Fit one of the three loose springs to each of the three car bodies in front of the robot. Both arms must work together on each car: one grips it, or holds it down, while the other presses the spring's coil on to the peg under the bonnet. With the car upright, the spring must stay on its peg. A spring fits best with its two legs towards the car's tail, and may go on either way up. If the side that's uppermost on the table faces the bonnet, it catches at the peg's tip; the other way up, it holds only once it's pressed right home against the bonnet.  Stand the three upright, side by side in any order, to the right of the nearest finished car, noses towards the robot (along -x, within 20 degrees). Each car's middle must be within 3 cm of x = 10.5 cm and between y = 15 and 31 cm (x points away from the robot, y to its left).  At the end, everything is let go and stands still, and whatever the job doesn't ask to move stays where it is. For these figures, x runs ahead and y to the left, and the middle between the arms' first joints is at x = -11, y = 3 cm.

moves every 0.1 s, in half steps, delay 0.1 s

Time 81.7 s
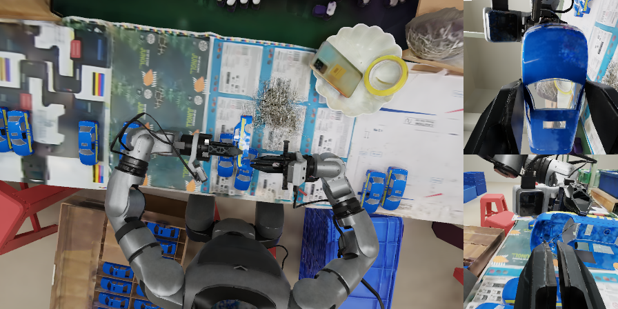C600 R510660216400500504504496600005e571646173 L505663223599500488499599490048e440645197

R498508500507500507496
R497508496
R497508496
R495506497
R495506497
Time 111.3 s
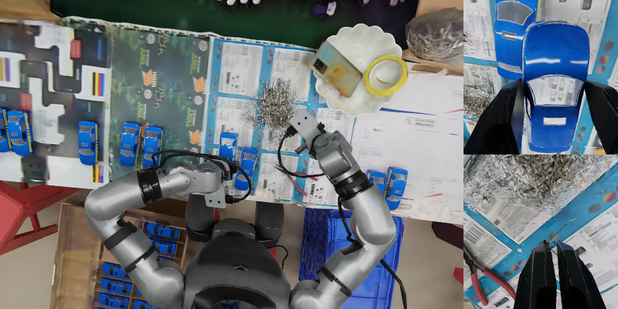C600 R550689226493600502575504566005e565621193 L496681212526596495404526504048e440624204

R469480497513490526496 L510482508498500476490
R467478500515488530496 L512480508497500472490
R473480499515490526496 L510484508498500476490
R469476499515488528496 L508482511498500474490
R467474500516488532496 L510482510497500472490
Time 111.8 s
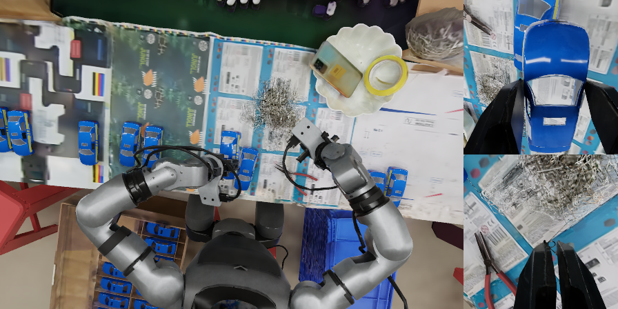C600 R544686224474596508568513572005e572620187 L497679213542590493410543503048e436624201

R476478500515490526496 L506482511498500476490
R472476503517490526496 L508482511498498476490
R470474501517488529496 L510480510497500472490
R478476502515490526496 L508482511498498476490
R474474504517490526496 L508480511500498474490
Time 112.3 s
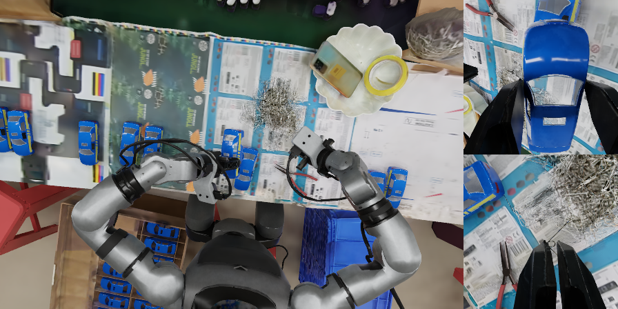C600 R539683222453588513559520578005e576620181 L499677215557581490418558501048e434625199

R472472503517488528496e513514471 L508478511499498472490
R478474502516492524496e514514473 L506480511498498476490
R477470506519490525496 L506478513498500474490
R475466506521490529496 L506478513497500472490
R478472504517490526496 L506480511498498476490
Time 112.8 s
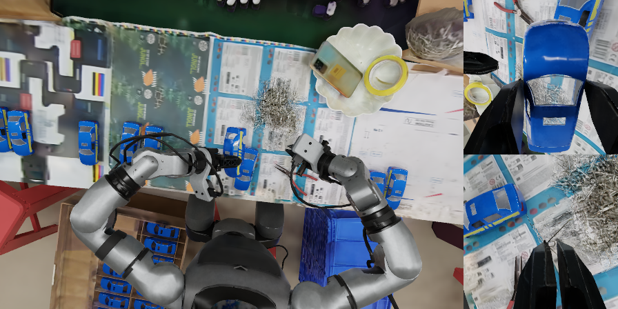C600 R534680221436575516549524584005e578623176 L500674216571569489430571499048e433626198

R478472504519490525496 L508480511500498474490
R478470502519490527496 L510476510499498470490
R484474501516492524496 L506480511498500476490
R482472503517492526496 L508478513498500474490
R480472501517490528496 L510476510497500470490e504522497
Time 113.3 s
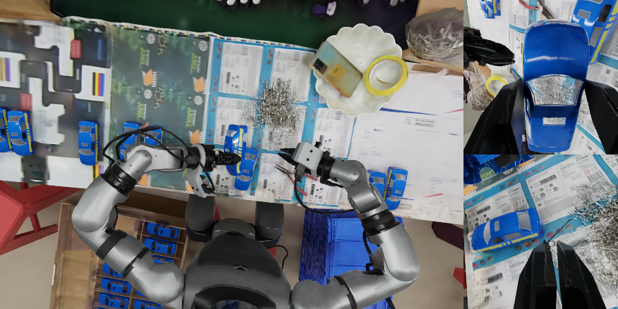C600 R528676219421559517537524590005e579626173 L501672217583555488445583496048e433629197

R482476501514492524496 L506478511498498474490
R480472499517492526496 L506474513500498474490
R477472498517490529496 L509470515499498472490
R480474499515492526496 L508476511498498474490
R480472501517492526496 L506476513498498474490
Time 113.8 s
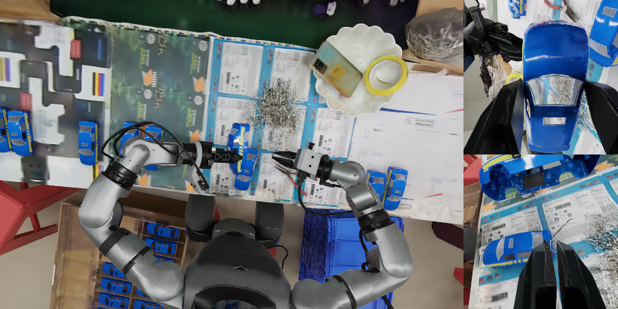C600 R523673218410541515525521594005e579631172 L503670219591539487460591494048e434633197

R481472497517490528496 L506474513499498470490
R481476497515492526496 L504478511500498474490
R486476500514492524496 L504478511498498476490
R484476499514494524496 L504476511498498476490
R481476497513494526496 L506476511498500474490
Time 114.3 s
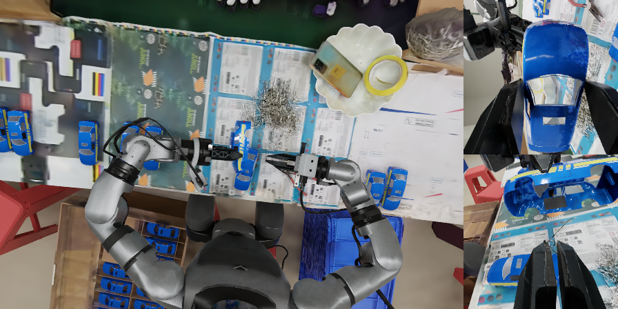C600 R519670216404524511515517597005e577636172 L504667220596524487475596492048e435636198

R492480499509496517496 L502482510499498482490
R492480503509496517496 L501482508499498484490
R492480501509496517496e489522496 L501482508499498484490
R488480500509498519496 L502480510499498482490
R492482499509498517496 L501482508497498482490
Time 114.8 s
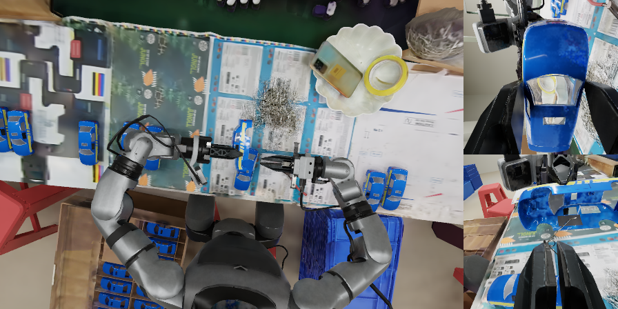C600 R516667215401510508509513599005e574641172 L504665221598513487486599491048e437638198

R492484501508496513496 L501484508497498484490
R492484501506498509496 L501486506498498488490
R494486503503500506496 L501486506501498492490
R494484503503500506496 L501486506501498492490
R492484503503500506496 L501486506501500492490
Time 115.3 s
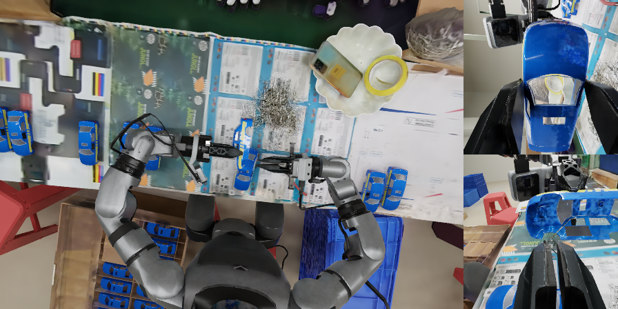C600 R514666215400505506506510599005e573643172 L505665222599507487491599490048e438639199

R490482504503500506496 L501486506499498492490
R490482504503500506496 L501488504499498494490
R492482503503500506496 L501484506499498492490
R492484503503500506496 L501484506501498492490
R490484504503502506496 L501486506499498492490
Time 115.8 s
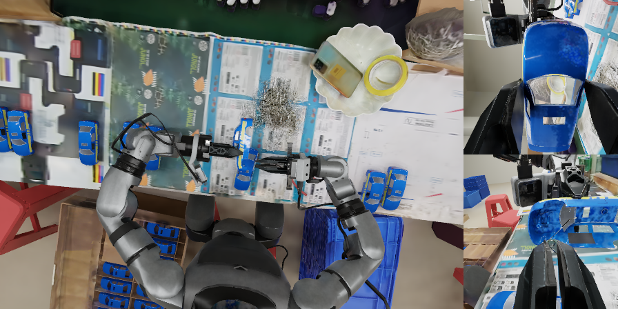C600 R513664214400503504505509599005e573643173 L505664222599504488494599489048e439640199

R490482504503502506496 L501490504499500494490
R490482502503500506496 L500494502
R492484501 L502494502501500496490
R494488503
R496490503
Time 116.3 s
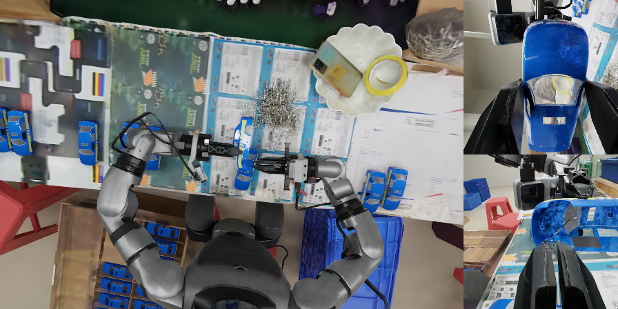C600 R511663214400501504504508600005e572644173 L505662223599501488498599489048e439640199

R498490502
R498490502
R498492502
R501494504
R503496504
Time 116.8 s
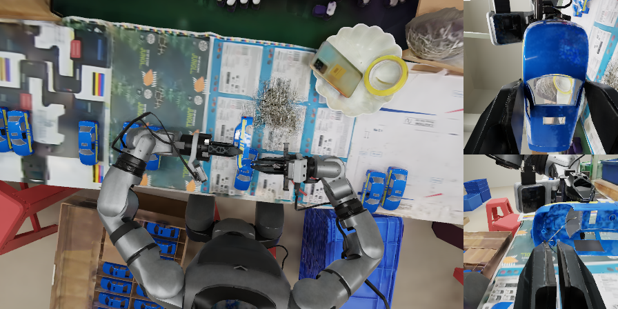C600 R511662214400500504504508600005e572643173 L505662223599501488498599490048e439640199

R502496502
hold
hold
hold
hold
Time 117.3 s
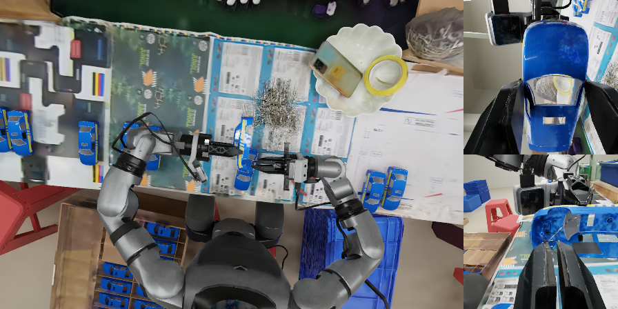C600 R511661215400500505505508600005e572644173 L505662223599501488498599490048e439640199

R496502501500500502496
R492502501501498504496
R490504502
R494502499
R496502499
R494502499
R491502497
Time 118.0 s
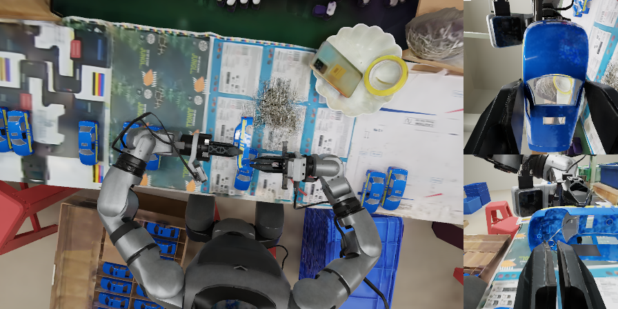C600 R510661215400498505504508600005e571644173 L505662223599501488498599490048e439640199

R489502498
R487502498
R485504496
R485504496
R487504496
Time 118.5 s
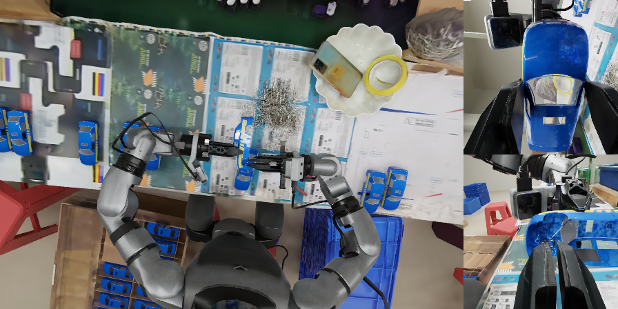C600 R508661216400498505505508600005e571645174 L505662223599501488498599490048e439640199

R487504496
R487504494
R487504494
R487504494
R485504496
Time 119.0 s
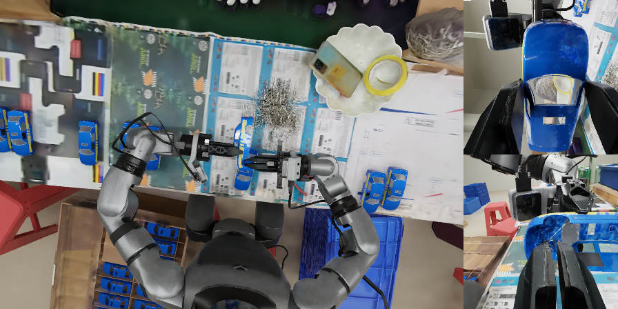C600 R506661216400498505505508600005e570645174 L505662223599501488498599490048e439640199

R485504496
R485502496
R487502498
R486502498
R487502498
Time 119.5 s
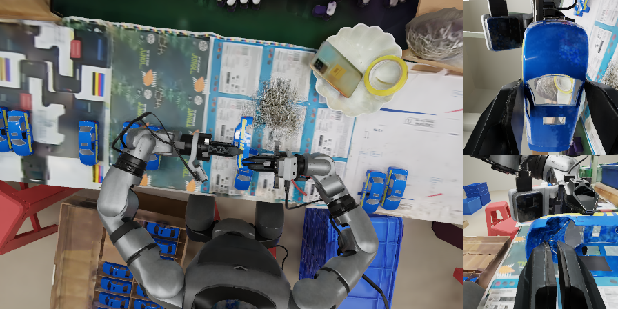C600 R504661216400498504504508600005e570645175 L505662223599501488498599490048e439640199

R487502498
R487502498
R487502498
R489502498
R492502499
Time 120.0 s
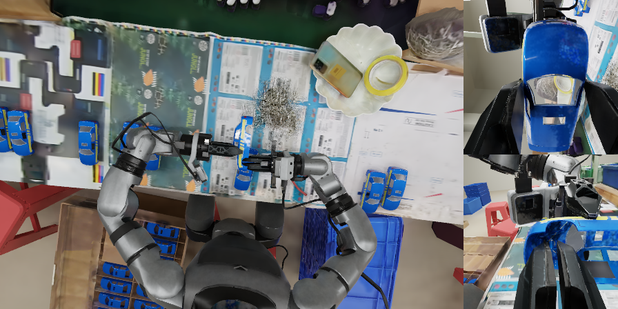C600 R503661216400498504504508600005e569646176 L505662223599501488498599490048e439640199

R494502499
R494502499
R500500500
hold
hold
hold
R498500500
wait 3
R498500500500500500514
R498500500500500500509
R498500500500500500506
R497500496
R497500496
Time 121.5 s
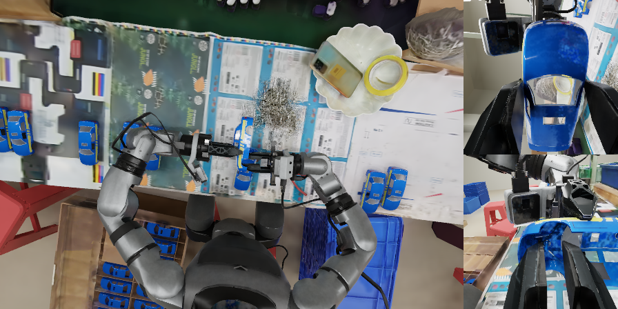C600 R503661216400499505505508600014e569646176 L505662222599501488498599489048e439640199

hold
R504500497 L498500502
R510500496
R510500496
R510500498 L494500503
R510500500 L490500502
R511500502 L486500502
R513500504 L486498502
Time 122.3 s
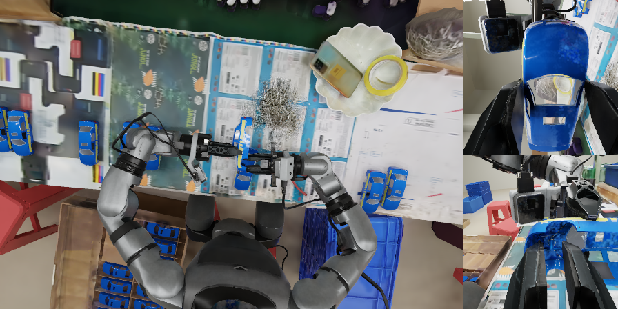C600 R503661215400499503503508600014e569645176 L504662223599501488498599490048e439640199

R511500504 L484500503
R511500504 L486500502
R509502503 L486498502
R509502503 L486498502
R509502503 L485498505
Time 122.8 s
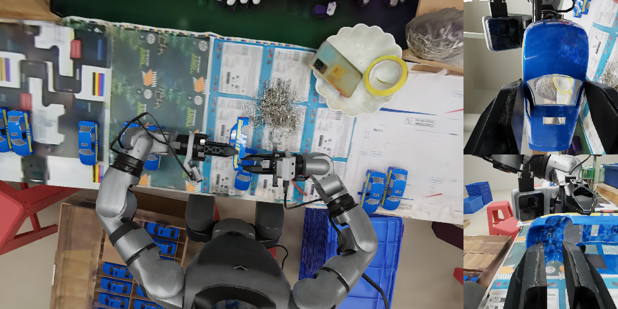C600 R504661215400498503503508600014e570645175 L502663223599501488498599490048e438639199

R509500503 L485498505
R509500503 L485498505
R507500503 L484498503
R504500501 L487498504
L490498504
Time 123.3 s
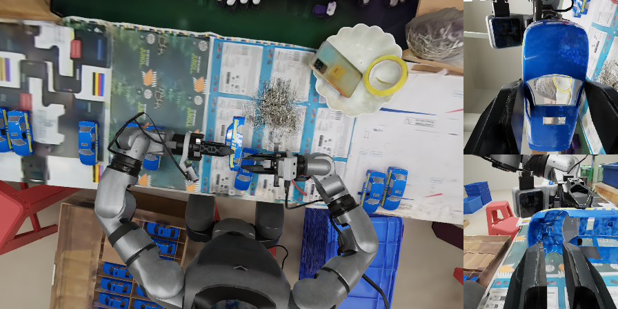C600 R505661216400498504504508600014e570645175 L500663223599501488498599489048e438639199

L492498503
L496498503
L496498503
L496498503
L496498501
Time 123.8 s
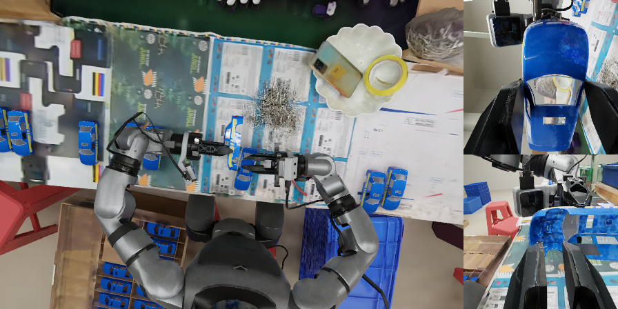C600 R505661216400498504504508600014e570645175 L499662223599501488498599490048e438639199

hold
hold
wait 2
R502504502503498493506 L494504499501500508490
R506508501504496485506 L487508496501502516490
R510514500506492475500 L479512494502502524490
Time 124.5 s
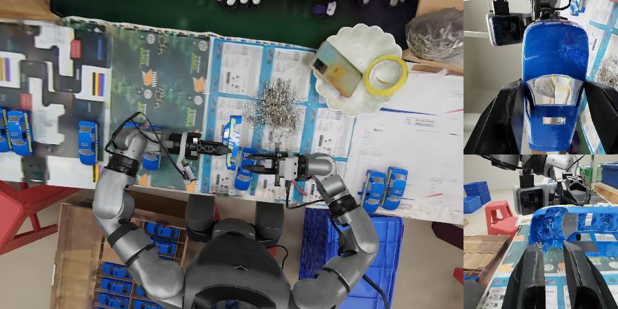C600 R506662216400503503504506600019e571643175 L497664223599508488491599491048e436637198

R510520496507490468500 L478512488503502528490
R505518495505490473500 L482512489502502524490
R505520495507490472500 L483510487502504524490
R508520497507490470500 L480512489503504528490
R508520499507490472500 L478510490502502526490
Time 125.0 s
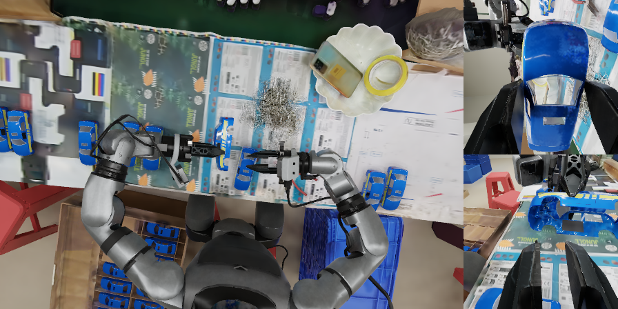C600 R508664216402521498498501600019e573639177 L492666222595528487471596494048e433632197

R508520499507490470500 L480512489502502526490
R510520498507490470500 L478514488503502528490
R512520498507490470500 L480512489502502526490
R510520498507492470500 L480512489502502526490
R512520500509490468500 L478514490503502528490
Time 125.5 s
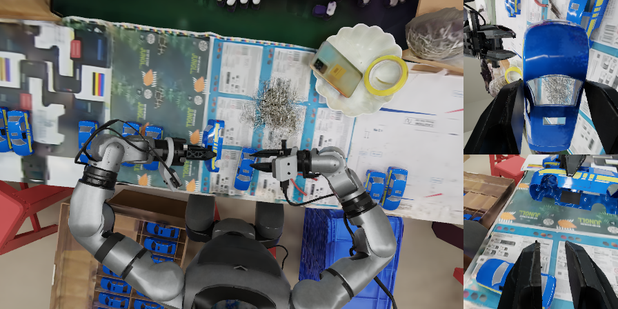C600 R511668216410543492490496599019e574634180 L485669220586550487449586498048e430627194

R512518500507492472500 L478514492504500526490
R512520500507492470500 L478514492502500526490
R514520500507492468500 L476514492503502528490
R513518502507492470500e497492509 L478512492502502526490
R514520502509492470500e497494507 L478516490502500526490
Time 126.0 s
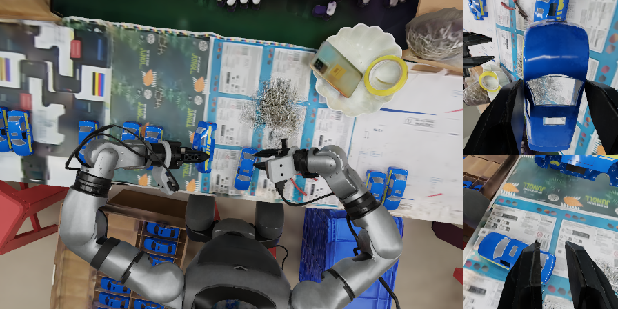C600 R513671215420559489483495598019e574630182 L480672219574566488434575502048e428623193

R513518506511490470500 L476516490503500530490
R513514506509490472500 L478514492502500526490
R515516506509492470500 L478514492503500528490
R513518502509492470500 L474516490503500530490
R513516502509492472500 L476514492502500526490
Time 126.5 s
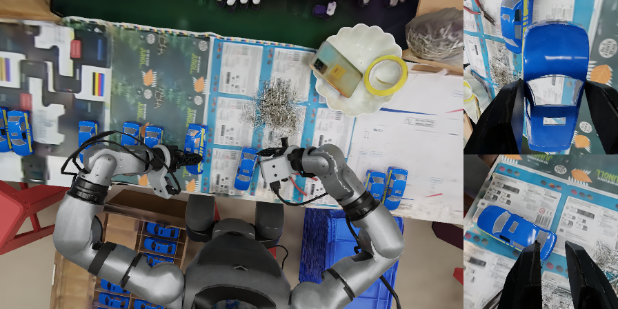C600 R515674216434575488475493596019e573628184 L474675217558581490419558506048e427620191

R515518504509492470500 L476516490502500526490
R515518504509490468500 L474518490503500530490
R513516504509492472500 L476514492503500528490
R515516504509492472500 L476514490503500528490
R517518505509490468500 L472516491503500530490
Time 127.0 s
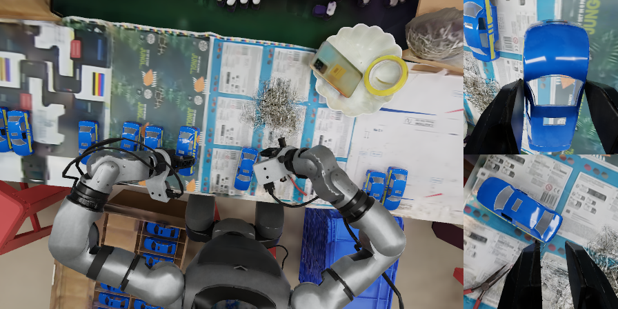C600 R518677216451586489468493594019e571625187 L468677216539592492409540509048e426618190

R514516508509492470500 L474516490503500528490
R515516506509492470500 L474516490503500528490
R517516507511492468500 L472516491503500532490
R515514507511490472500 L474514490503500528490
R515514507511492472500 L476518490502500526490
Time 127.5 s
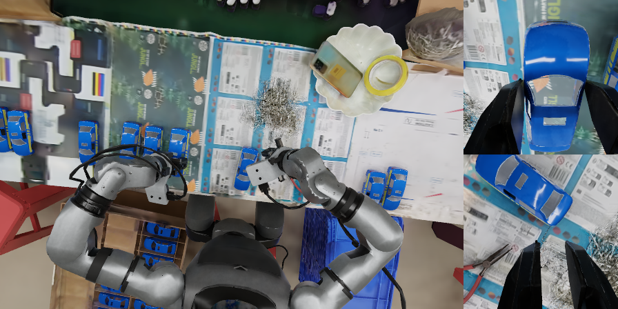C600 R520680216471595491459496591019e568623191 L462680214518598496402518511048e426617189

R517514507511492472500 L474522490503500528490
R516512509511492470500 L472524491503500530490
R514516510510494474500 L478530492502500522490
R512520510509494480500e484512511 L487534494500500512490
R512520508507496485500e489514506 L493534495499500508490
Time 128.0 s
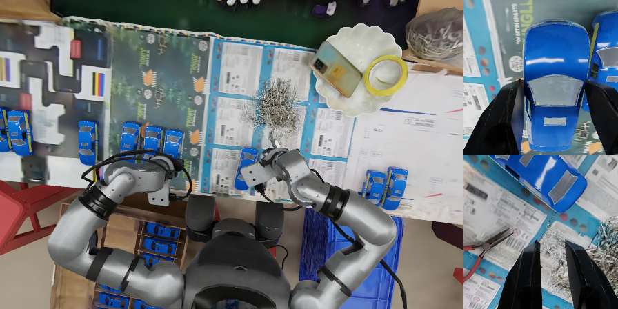C600 R523684215489599494454500589019e564622194 L459684213504600498401504511048e426618190

R508516511508496486500 L495532497
R506512513510496486500 L496530499
R508514511508496488500 L493528497
R508512513508498488500 L493524497499500504490
R504508511507498493500 L493520497
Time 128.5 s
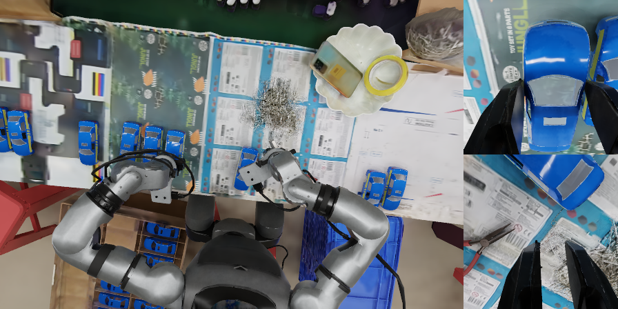C600 R524687215496600496452502587019e562625195 L458689212502600498401502512048e427621191

R502508512507498493500 L496518499
R502508514507498495500 L495518497
R502510512506498497500 L495518497
R502510512506500497500 L495518497
R502512510 L495518497
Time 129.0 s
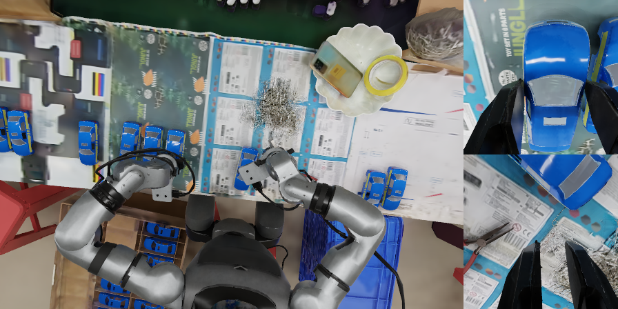C600 R524689215499600496451503587019e561626196 L458692212502600498401502512048e427622191

R502510510506498497500 L495518497
R502510510 L495516497
R500510510 L495516497
R500510510 L495516497
R502510510 L497518496
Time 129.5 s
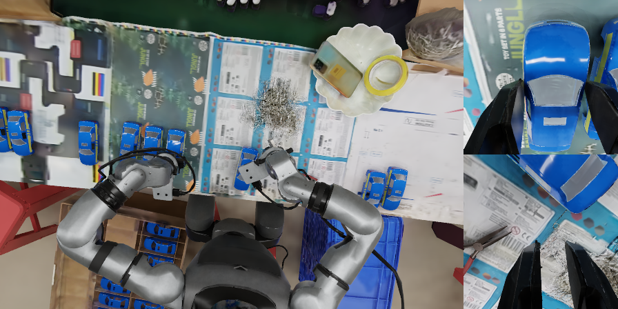C600 R525692216499600496451503587019e561627196 L458694213502600498401502512048e428623192

R502510510 L497516496
R499510508 L495516497
R500510510506498497500 L495516495
R500508510506498497500 L495516495
R502504510 L495512495
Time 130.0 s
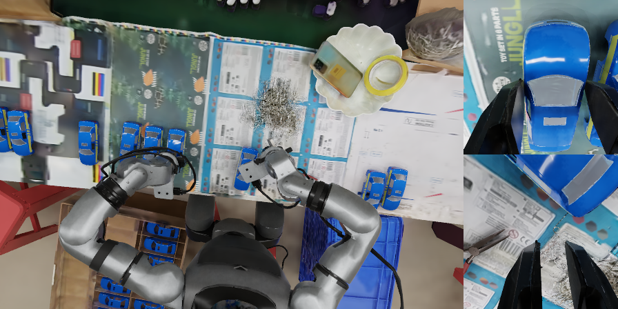C600 R525694216500600497451503587019e560628196 L458696213501600498401502512048e428624192

R501502508 L497508496
R501500508 L497508496
R501500508 L495508495
R501500508 L495506495
R499500506 L497504496
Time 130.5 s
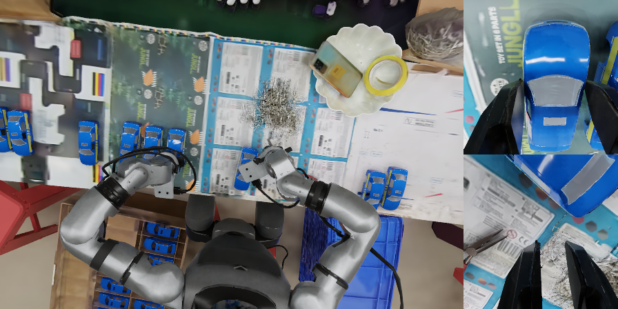C600 R525694216500600498451502587019e560628196 L458697213501600498401501511048e428624192

R499500504 L497504496
L499504496
L500502498
hold
hold
L500500498500502500514
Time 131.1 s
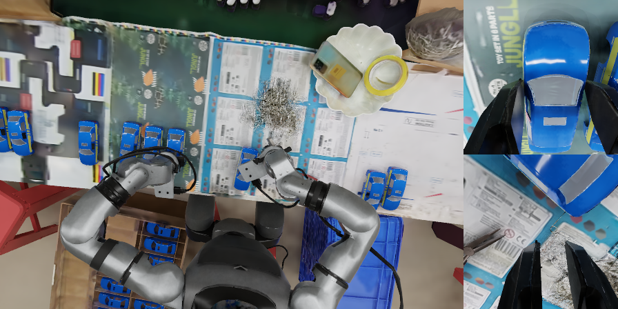C600 R525694216501600499450501587019e560628196 L458697213501600498401501511048e428625192

L500500498500502500508
L500500498500500500506
hold
hold
hold
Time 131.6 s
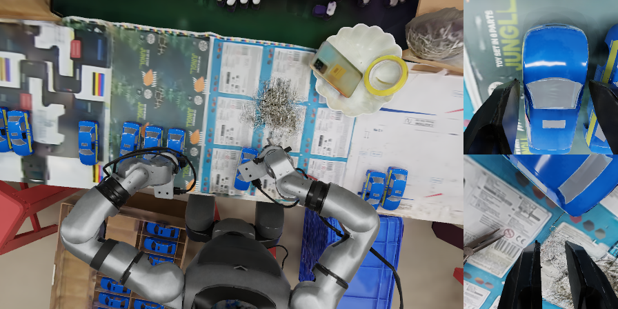C600 R525694216501600499450501587019e560628196 L458697212501600497401501512056e428624192

R498504502 L500488502
R496508503 L500476502
R496510503500498500500 L500464502
R498508498 L504472499
R499508496 L508474497
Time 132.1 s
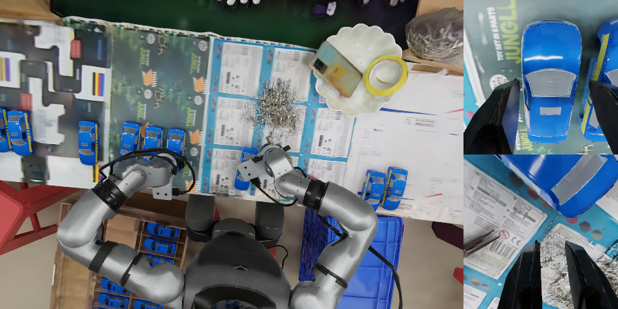C600 R524695217501600500450501587019e559629196 L457693213500600499401500512056e427623191

R499508496 L513472496
R499508496 L516464497500502498500
R500508498 L517464495
R500508498 L517466493
R499508496 L515472493
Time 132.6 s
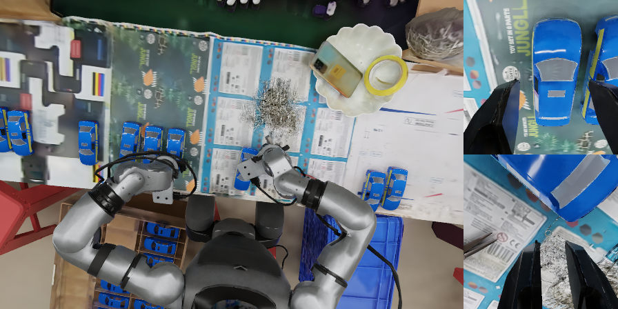C600 R524696218501600500450501586019e558630196 L460687212500600498401500513056e427620191

R499508496 L521480492500500498506
R499508496 L529486491500502498506
R501506496 L535490490
R501506496 L539490489
R501506496 L536492488500502498500
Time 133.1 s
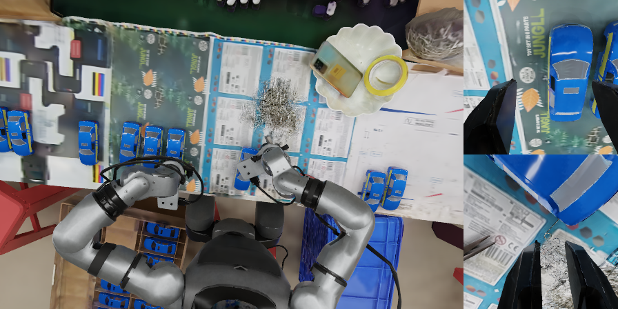C600 R524697217501600500450501586019e558630196 L465685209500600498401500515061e428620192

R501508496 L536492488
R499506496 L531492491
R499506496 L529492491500502498500
R499506496 L531492491
R501506496 L533494490
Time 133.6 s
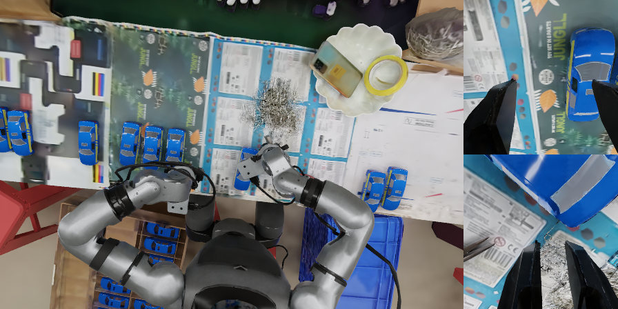C600 R524698218501600500450501586019e558631196 L471684207500600498401500517061e430622195

R501506496 L529494491500502498500
R501506496 L525494492
R501506496 L523494492
R499506496 L523494492502502500500
R499504496 L521494494
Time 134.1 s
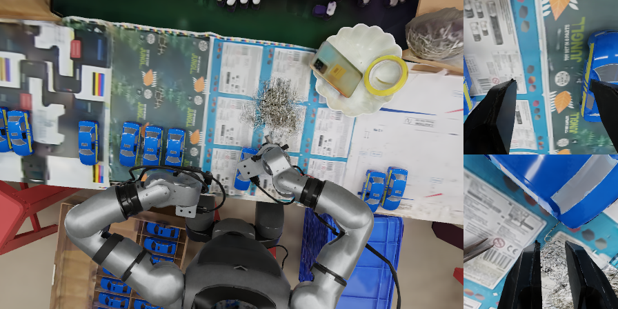C600 R524698217501600499450501586019e558631196 L475683205500600498402500518061e432623197

R499504496 L519494495
R502504498 L515496495
R500504498 L511496496
L510498496
L510500496498502498500
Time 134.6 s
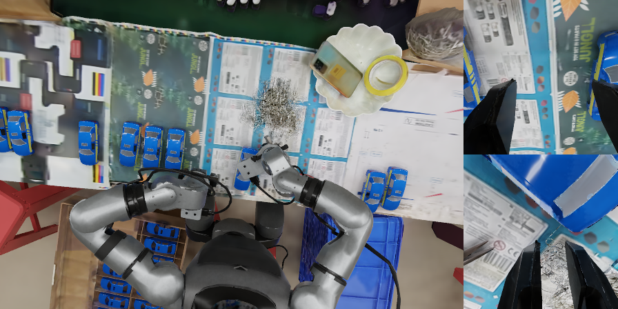C600 R524699217501600499450501586019e558631196 L478683204500600499402500518061e434624199

R502502498 L511504496
L511504496
R500502500 L510506496
R500502500 L508506497
L508508497
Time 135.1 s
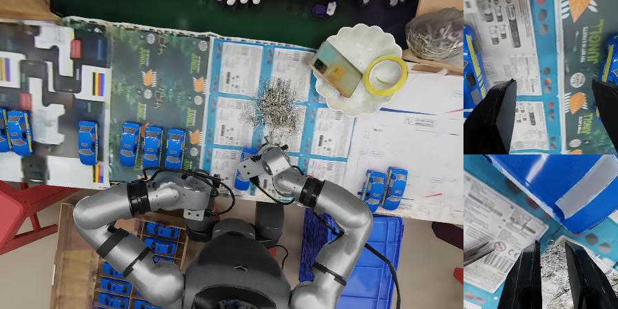C600 R524699217501600499450501586019e558632196 L480684203501600497402501519061e435626200

R500502500 L508508497
R500502500 L510508496502502500500
R500504500 L508506499e510496510
L508506497e510494510
L506504497
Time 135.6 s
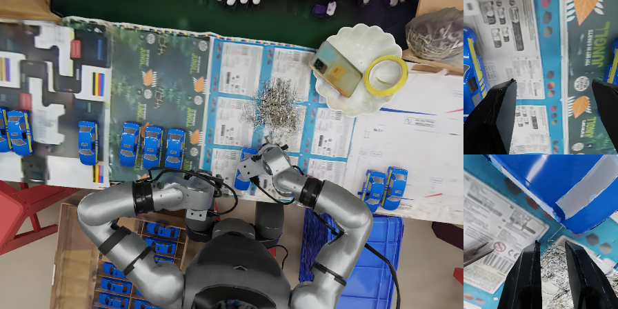C600 R524700217501600499450501586019e558632196 L481685203500600499402500519061e436626201

L505504495
L504500499
L504498501
L504498501
L504498501
hold
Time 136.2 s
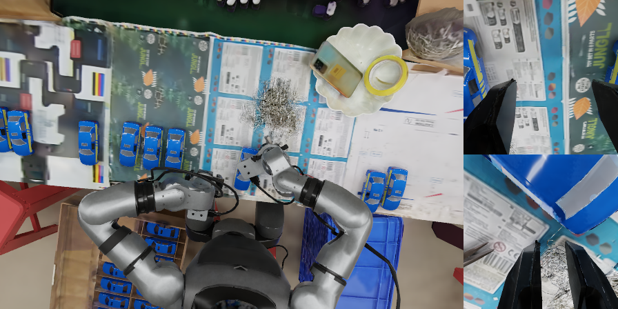C600 R524700217501600499450501586019e558632196 L481686203500600498402500519061e437626202

hold
hold
R498502500500498500481
R498502500500498500481
R501502496498500500492
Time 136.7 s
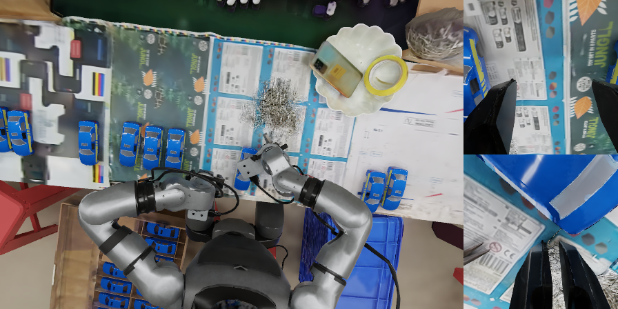C600 R523700218500600500449500586005e558632196 L482685203500600498402500520061e437626202

R501502496
R501502496
R501502496
R502502489
R505500483
R504498479
R506498479
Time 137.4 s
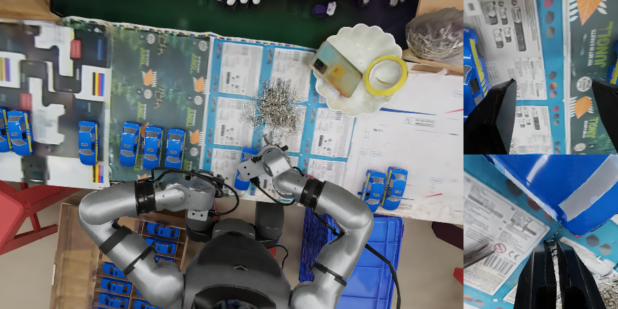C600 R524700215500600499449501586005e559632195 L482685203500600498402500520061e437626202

R505498481
R505496483
R504492487
R504486489
R502476498 L502500500
